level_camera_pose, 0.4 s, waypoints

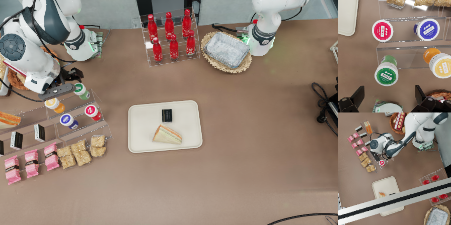R -461 769 459, -7 97 23, -94 2 -35, 89. Camera 1054, -4 92 38, 100 5 0
R385692365493597523406502465089

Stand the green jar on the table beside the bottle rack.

R387697368488597523410500456089
